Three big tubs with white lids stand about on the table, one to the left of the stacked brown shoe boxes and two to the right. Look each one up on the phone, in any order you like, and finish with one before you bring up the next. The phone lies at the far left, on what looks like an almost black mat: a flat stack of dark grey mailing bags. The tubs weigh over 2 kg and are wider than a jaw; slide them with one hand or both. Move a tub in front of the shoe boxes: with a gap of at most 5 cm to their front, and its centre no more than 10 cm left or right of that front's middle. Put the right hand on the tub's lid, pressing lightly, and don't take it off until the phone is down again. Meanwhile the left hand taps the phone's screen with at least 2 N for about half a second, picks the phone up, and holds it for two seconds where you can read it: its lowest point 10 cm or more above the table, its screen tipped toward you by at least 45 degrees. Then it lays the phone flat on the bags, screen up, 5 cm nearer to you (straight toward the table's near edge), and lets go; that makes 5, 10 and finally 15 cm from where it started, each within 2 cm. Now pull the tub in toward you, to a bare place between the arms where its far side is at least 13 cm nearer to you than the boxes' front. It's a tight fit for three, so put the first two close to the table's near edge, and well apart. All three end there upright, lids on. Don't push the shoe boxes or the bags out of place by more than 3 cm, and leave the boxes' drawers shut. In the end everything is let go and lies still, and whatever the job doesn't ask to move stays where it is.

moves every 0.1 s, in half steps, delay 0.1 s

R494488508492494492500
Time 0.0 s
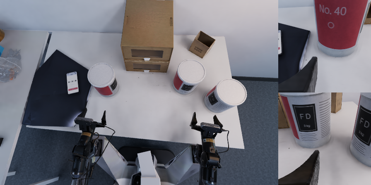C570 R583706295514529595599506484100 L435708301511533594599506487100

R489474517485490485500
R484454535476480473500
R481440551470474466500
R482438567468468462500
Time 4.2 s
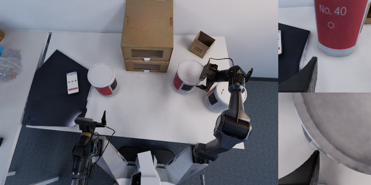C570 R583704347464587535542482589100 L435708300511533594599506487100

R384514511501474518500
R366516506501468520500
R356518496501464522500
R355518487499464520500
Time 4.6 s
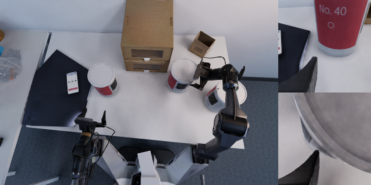C570 R573706350458584534535481592100 L435708300511533594599506487100

R356518478497464520500
R360520472495464518500
R362520466493466518500
R370518464493468516500
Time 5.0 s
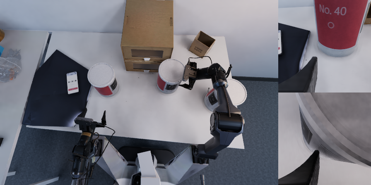C570 R556708351449581529523480595100 L435708300511533594599506487100

R373516459493470516500
R391514460493474514500
R408514461493476512500
R444510467492482508500 L490496507490494501485
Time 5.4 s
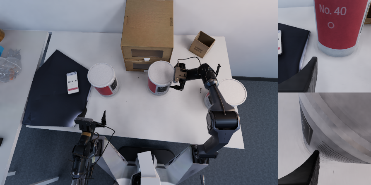C570 R542709350442578523514481597100 L435708300511533594599506487100

R474508473494488506500 L479490513480488503485
R515498477494494502500 L462480530466480504469
R545492479494498502500 L448472543456474505476
R550468469490512503500 L435472558450472503467
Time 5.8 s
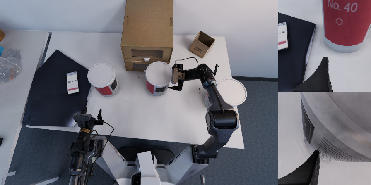C570 R541710349440578521510482598100 L432706303503546589600507493069

R548446467490528501500 L428476568448474503477
R522426459484542505500 L422484579448480501468
R501418454480552507500 L419490587448482495478
R480420459475556514500 L415500591449484493471
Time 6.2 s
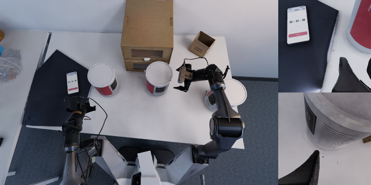C570 R548700345443578526525486596100 L419702315489571570599509506026

R464426466473558518500 L411506593451484489480
R445434479469556522500 L411518595455486489494
R435436492469554524500 L411530593457488488500
R430442502470552528500 L415536593463490488500
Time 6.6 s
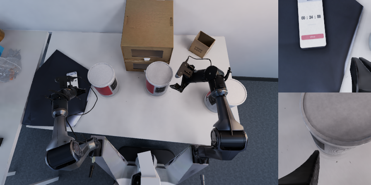C570 R543689340446578532555504584100 L404704333489588546599505513000

R428448508470550528500 L417542591467488486500
R431456516468548530500 L423548585473488488500
R431468522466548530500 L427550580475488489500
R435482526464548530500 L432550570479488491500
